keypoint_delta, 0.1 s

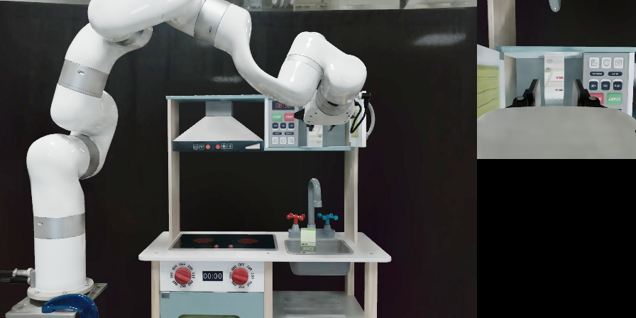R 201 -42 1055, 2 29 96, -100 0 2, 40. Camera 269, 0 4 100, 100 1 0

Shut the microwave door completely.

R505498435491500500518500502
